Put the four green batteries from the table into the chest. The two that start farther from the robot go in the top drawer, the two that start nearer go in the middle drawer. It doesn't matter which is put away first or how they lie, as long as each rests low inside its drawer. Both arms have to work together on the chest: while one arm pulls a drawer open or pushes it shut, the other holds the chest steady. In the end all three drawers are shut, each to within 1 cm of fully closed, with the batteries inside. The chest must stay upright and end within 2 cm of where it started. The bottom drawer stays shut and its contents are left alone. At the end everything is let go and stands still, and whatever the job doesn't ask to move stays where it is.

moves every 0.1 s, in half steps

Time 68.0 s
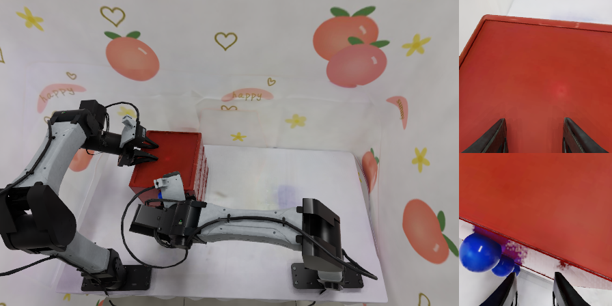C559 R460673317477571567595500532027 L444662349583555509511500401041

R503498504 L494510503
R503498504 L494510503
R503500504 L494510503
R503498504 L494510503
L494510503
L494510503
L494510503
L494510503
L494510503
L494510503
L494510503
L494510503
R503498477500500500512 L494486503499498504520
R505496453500500500512 L494462501499498504520
R520488428500500500506 L494434501501500504510
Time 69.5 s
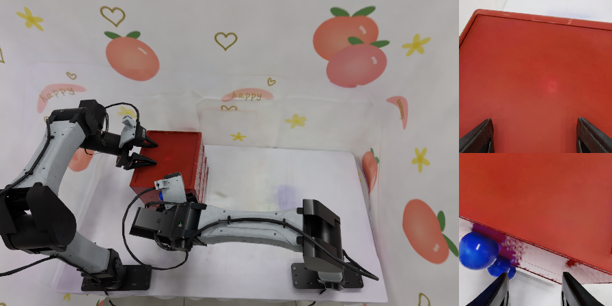C559 R462672316480568570595496530039 L443661347581559506511496401059

R529482407494498503500 L498408502506500501500
R523486410491496507500 L505406507513500492500
R515490425487498510500 L509418507512500488500
R505504449487498506500 L509440507510500486500
R496516460486498504500 L510450511512500486500
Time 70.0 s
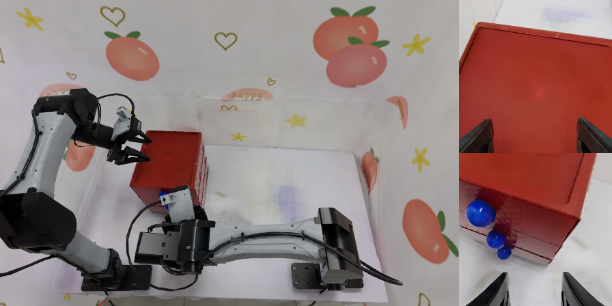C559 R468666307480566573595497530039 L442652346578563505511495401059

R493520465486496502500 L510460513512500486500
R493520465486494500500 L512460510512500486500
R493520465486494500500 L512460510512500484500
R493522465486494500500 L512460510510500484500
R491520469486494500500 L511462508510500484500
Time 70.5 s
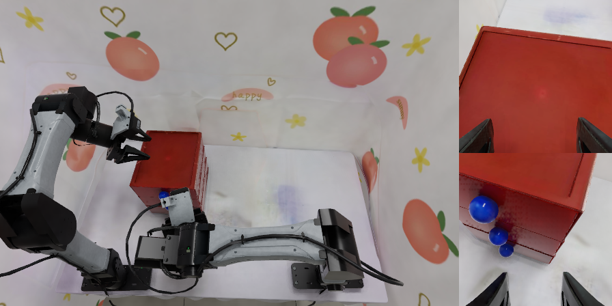C559 R467666305479566572596498529039 L442651346578562507511497401059

R495518479486496500500 L511470506506500487500
R496514486490496499500 L510480503504500489500
R497510490494498499500 L506488501503500493500
R497506494 L504494499
R498504498
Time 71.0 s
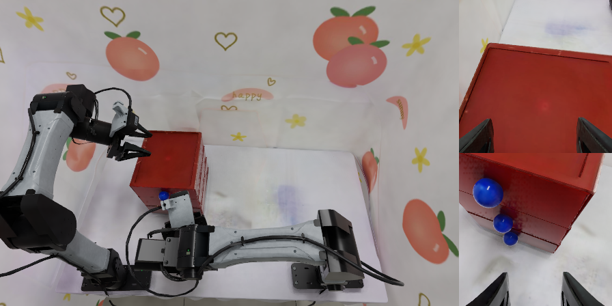C559 R467668303478570568595500531039 L443647347582557508511499401059

hold
hold
hold
hold
hold
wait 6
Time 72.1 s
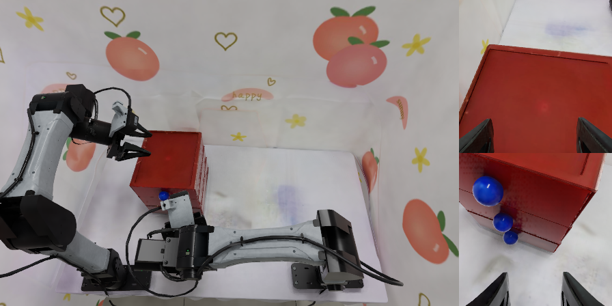C559 R467669302478570568595499531039 L443647347582557508511499401059

hold
hold
hold
hold
hold
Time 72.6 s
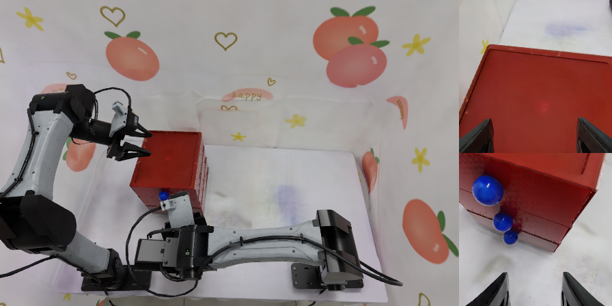C559 R467669302478570568595499531039 L443647347582557508511499401059

done
